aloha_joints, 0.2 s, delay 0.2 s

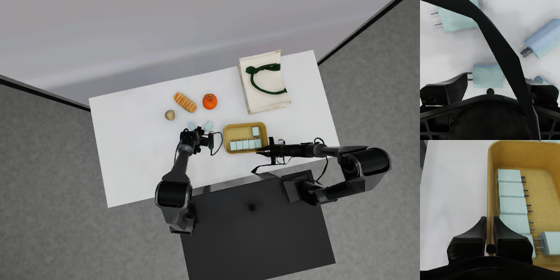R joints -5 121 -26 99 51 -3, 230 -127 63, 12 78 -61, 99 -11 5, 8. L joints -18 126 -71 -7 41 101, 350 178 33, -2 -9 -100, 92 -38 1, 71. Camera 291 124 895, 6 -1 -100, -20 -98 -1
[-0.307, 2.195, -1.244, -0.122, 0.718, 1.762, 0.71, -0.086, 2.108, -0.455, 1.728, 0.895, -0.055, 0.08]

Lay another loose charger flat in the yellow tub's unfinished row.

[-0.308, 2.212, -1.246, -0.132, 0.719, 1.758, 0.73, -0.086, 2.108, -0.455, 1.728, 0.895, -0.055, 0.02]
